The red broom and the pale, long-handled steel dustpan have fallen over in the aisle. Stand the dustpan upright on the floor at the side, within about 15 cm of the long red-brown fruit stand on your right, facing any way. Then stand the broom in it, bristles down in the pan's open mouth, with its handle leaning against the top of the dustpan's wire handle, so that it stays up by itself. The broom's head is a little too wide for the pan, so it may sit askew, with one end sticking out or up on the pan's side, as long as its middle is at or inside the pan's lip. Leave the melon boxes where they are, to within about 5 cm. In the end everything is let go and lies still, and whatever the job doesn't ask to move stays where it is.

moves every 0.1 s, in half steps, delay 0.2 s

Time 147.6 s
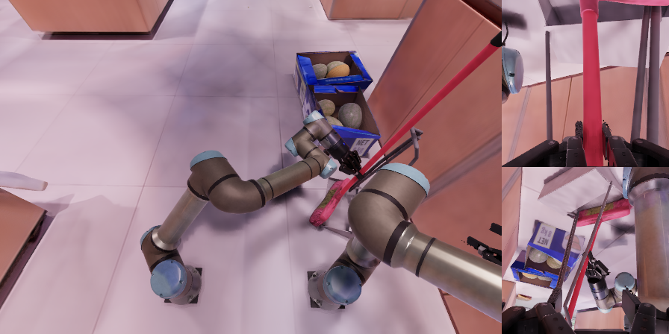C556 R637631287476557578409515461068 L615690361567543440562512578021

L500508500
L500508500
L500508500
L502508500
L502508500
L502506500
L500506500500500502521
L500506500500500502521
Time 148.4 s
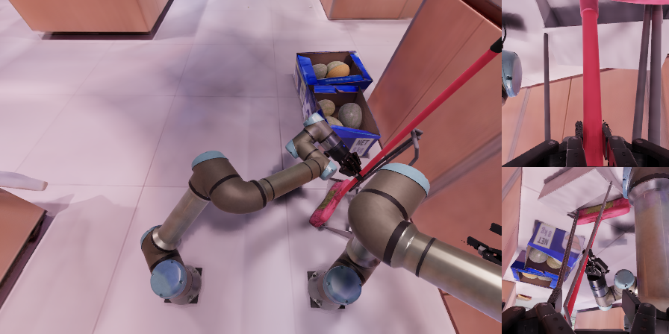C556 R637631287476557578409515461068 L616691361567543440562511578021

L500506500500500502521
L502504500500500500514
hold
hold
hold
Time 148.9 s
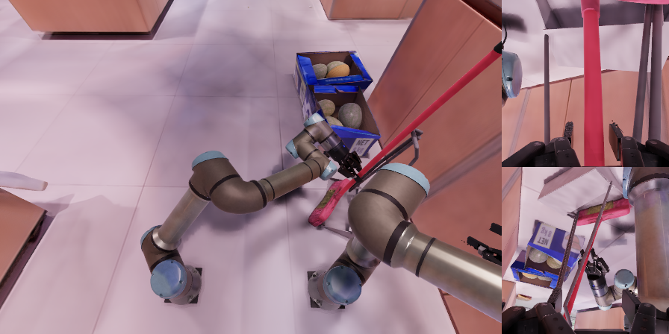C556 R637631287476557578409515461068 L616692361567544440562512578042

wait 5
L483490515500500500506
L468478528500500500506
L443458551500500500514
L430444560500500500509
L416428575500500498515
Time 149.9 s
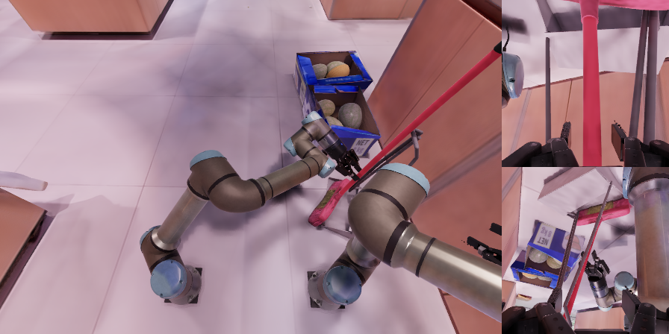C556 R637631287476557578409515461068 L611690365567544440562513578048

L409416581500500498507
L413418577500500498511
L422426568500500500505
L443446549500498500507
L458458538
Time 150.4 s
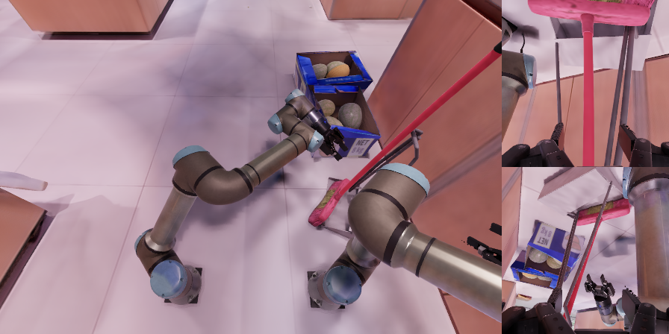C556 R637631287476557578409515461068 L592674382567543439562513577068

L479480519
L489488509
hold
hold
hold
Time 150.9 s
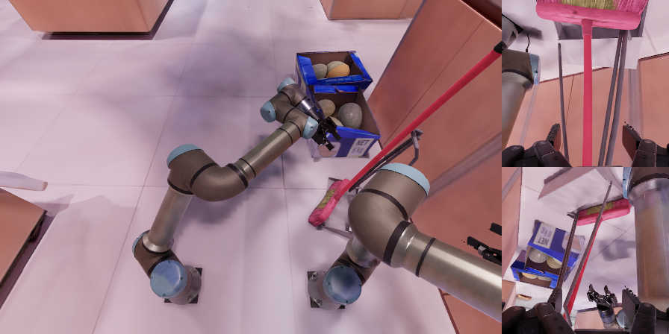C556 R637631287476557578409515461068 L587669386567544440561513578070

hold
hold
hold
hold
hold
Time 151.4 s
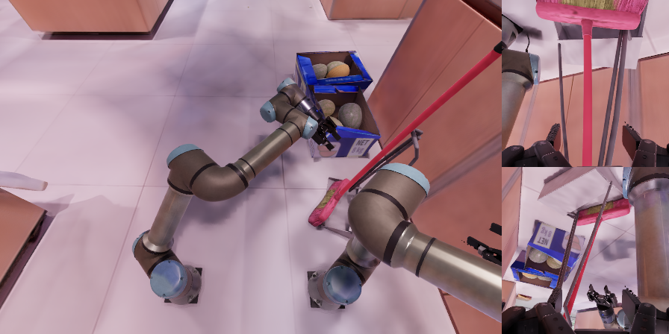C556 R637631287476557578409515461068 L587669387567543440561513578070

hold
hold
hold
hold
hold
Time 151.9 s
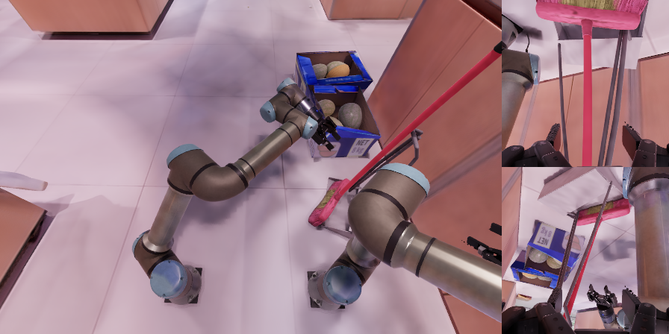C556 R637631287476557578409515461068 L587669387567543440561513578070

done
